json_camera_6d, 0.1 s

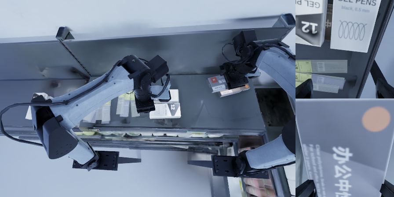R 349 -79 654, 8 24 97, 22 94 -25, 61. L -7 20 617, 10 39 92, 14 90 -40, 70. Camera 710, -10 -39 -92
{"right": {"position": [0.349, -0.079, 0.654], "rotation": [0.971, -0.237, -0.018, 0.225, 0.941, -0.253], "gripper": 0.061}, "left": {"position": [-0.007, 0.020, 0.617], "rotation": [0.985, -0.171, -0.031, 0.145, 0.904, -0.401], "gripper": 0.070}}

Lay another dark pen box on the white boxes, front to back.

{"right": {"position": [0.271, -0.052, 0.647], "rotation": [0.842, -0.523, 0.136, 0.539, 0.797, -0.272], "gripper": 0.030}, "left": {"position": [-0.092, 0.022, 0.630], "rotation": [0.937, -0.346, 0.052, 0.336, 0.849, -0.408], "gripper": 0.070}}
